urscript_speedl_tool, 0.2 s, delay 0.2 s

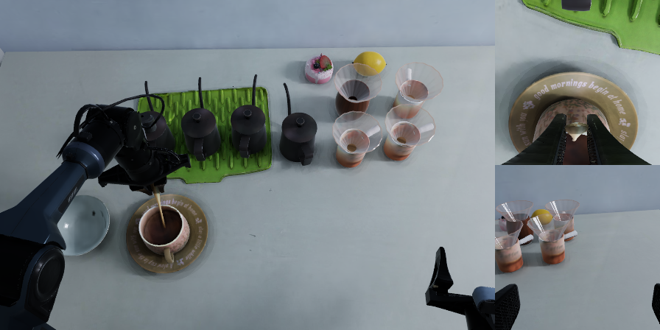R 332 692 165, 14 23 96, 99 0 -14, 100. L -214 758 334, 2 100 -3, 98 -1 21, 16. Camera 862, -4 90 44, 100 4 0

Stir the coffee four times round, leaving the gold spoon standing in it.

speedl(in_tool([-0.009, -0.062, 0.072, 0.26, -0.50, -0.01]), a=5) # right
rq_move(140) # right
speedl(in_tool([-0.003, 0.004, -0.030, -0.01, 0.20, 0.08]), a=5) # left
rq_move(163) # left
